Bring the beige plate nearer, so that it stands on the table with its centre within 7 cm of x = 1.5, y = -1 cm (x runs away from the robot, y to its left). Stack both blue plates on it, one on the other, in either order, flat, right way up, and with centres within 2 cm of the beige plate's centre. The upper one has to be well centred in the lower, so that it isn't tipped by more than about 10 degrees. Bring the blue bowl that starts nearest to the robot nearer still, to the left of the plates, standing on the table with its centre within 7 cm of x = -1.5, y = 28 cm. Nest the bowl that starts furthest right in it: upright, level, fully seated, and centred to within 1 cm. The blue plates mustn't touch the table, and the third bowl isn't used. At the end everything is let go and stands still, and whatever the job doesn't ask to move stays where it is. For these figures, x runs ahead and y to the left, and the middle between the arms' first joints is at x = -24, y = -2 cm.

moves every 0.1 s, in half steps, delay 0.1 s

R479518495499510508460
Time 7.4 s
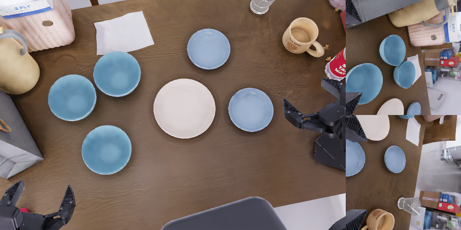C576 R582721325461558572588502547108e602709203 L431722270510557581599499489109e462686143

R459538490499520516460
R428560479496528526460
R415576473493536529460e456472420
R408586467483538528460
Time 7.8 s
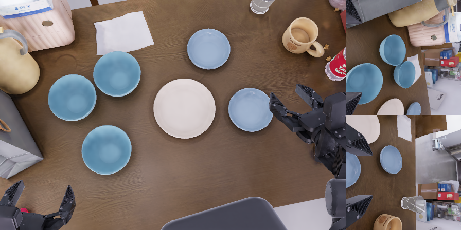C576 R573728324468553578594513530066e591710196 L431722270510557581599499489109e462686143

R411596462476540527468
R399596462468538525481e494498497
R397594462462532524493
R403580473460526524500
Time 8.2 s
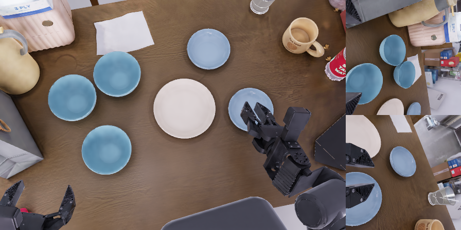C576 R558745318480561577595531500030e589707189 L431722270510557581599499489109e462686143

R406574477456524525500e484532564
R429556487464518521500e493526560
R445544491473512516500
R472524496485506508500
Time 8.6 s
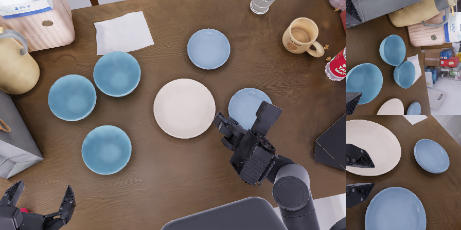C576 R540761312481579558586542470029e585713200 L431722270510557581599499489109e462686143

R488506502e504504511
Re512500504
hold
hold
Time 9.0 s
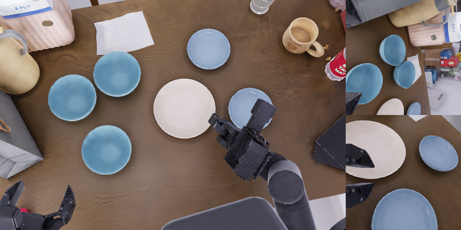C576 R537763312480581555584543467029e584714203 L431722270510557581599499489109e462686143

hold
R490524511
R483550520
R481552519e518506529
R481542515e528506531
